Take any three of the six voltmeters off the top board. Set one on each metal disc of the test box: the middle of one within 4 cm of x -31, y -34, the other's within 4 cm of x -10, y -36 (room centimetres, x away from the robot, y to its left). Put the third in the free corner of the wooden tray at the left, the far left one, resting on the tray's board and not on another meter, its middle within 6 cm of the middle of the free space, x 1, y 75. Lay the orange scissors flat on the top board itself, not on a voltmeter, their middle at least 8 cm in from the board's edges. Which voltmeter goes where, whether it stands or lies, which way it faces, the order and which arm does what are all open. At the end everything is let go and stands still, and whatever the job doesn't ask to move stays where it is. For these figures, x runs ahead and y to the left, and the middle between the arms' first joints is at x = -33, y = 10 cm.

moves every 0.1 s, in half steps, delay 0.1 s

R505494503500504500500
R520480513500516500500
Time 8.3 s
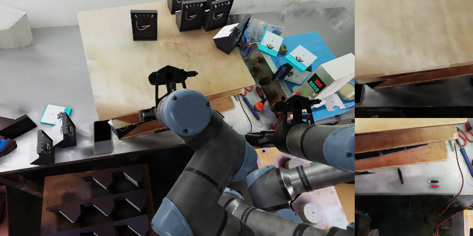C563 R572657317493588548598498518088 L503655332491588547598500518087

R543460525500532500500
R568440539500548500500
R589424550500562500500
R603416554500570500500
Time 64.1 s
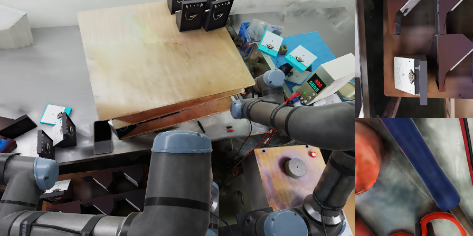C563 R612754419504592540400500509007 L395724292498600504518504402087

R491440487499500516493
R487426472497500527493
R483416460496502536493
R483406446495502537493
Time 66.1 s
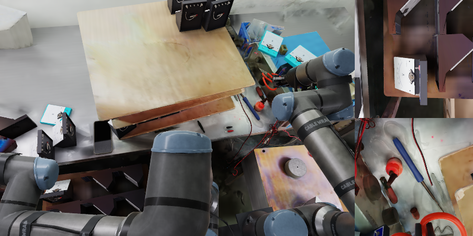C563 R613686384494592539400493501007 L395724292498600504518504402087

R461334482504468486493
R464360486505472489493
R469386489504476491493
R478422493503484495493
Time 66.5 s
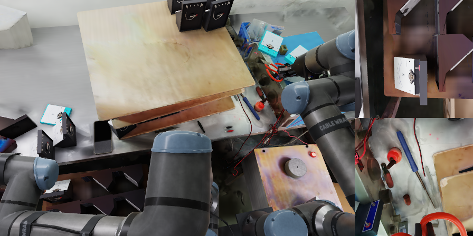C563 R608668382494592539401498489007 L395724292498600504518504402087

R488450497502490497493
R493472500
R496484500
R497490501
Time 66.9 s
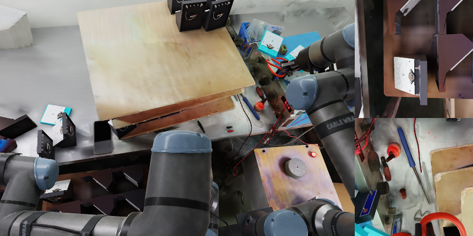C563 R607663381494592539401500485007 L395724292498600504518504402087

R497492501
R499492502
R500494500
hold
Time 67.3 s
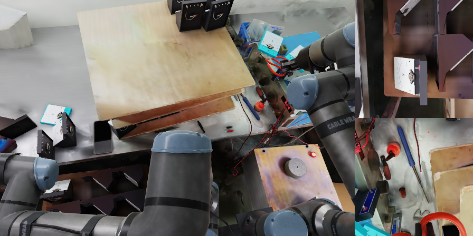C563 R607662381494591540401500484007 L395724292498600504518504402087

hold
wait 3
R490506508500496500493
R462516526498482499493
R421530549498460499493
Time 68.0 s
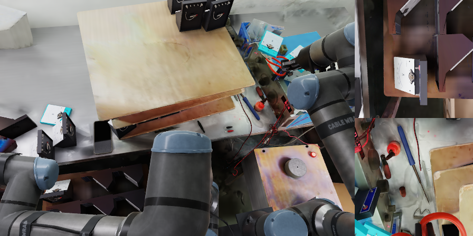C563 R606662382493591540401500483007 L395724292498600504518504402087

R373546575497438498493
R332560594496418500493
R301574602497404501493
R285584601499398502493
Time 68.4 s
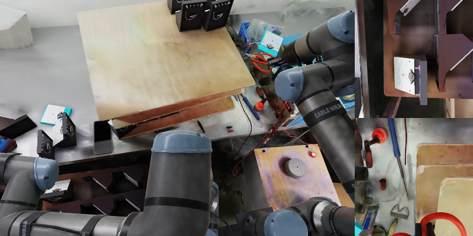C563 R591668391484592535409500458007 L395724292498600504518504402087

R287588591501400503493
R307582573503410502493
R349566553503430502493
R399546535503454502493
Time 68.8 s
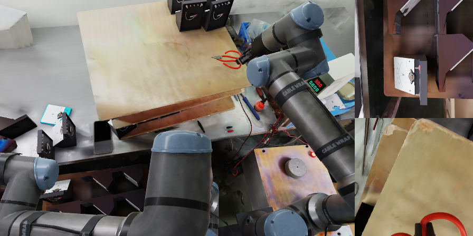C563 R566677401470592526433500426007 L395724292498600504518504402087

R439528520502474501493
R467516510502486501493
R484508506500494500493
R492504502
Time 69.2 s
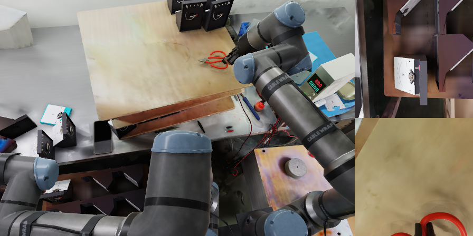C563 R559681403467591524442500419007 L395724292498600504518504402087

R496504502
hold
hold
hold
